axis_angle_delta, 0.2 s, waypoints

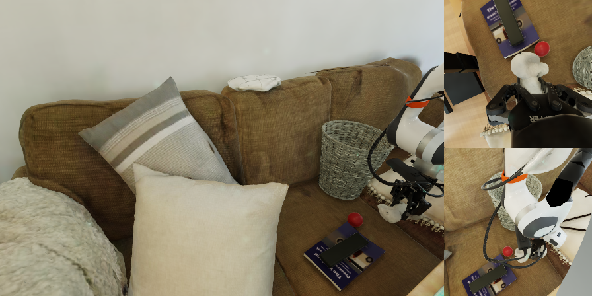R 308 -192 141, 1 26 -96, 90 -42 -11, 53. Camera 60 699 842, 70 -44 -56, -51 -86 3

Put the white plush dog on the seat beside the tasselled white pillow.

position: -1.4 -0.5 -5.6; rotation: -0.67 -0.36 0.65 1.4; gripper: 1.3
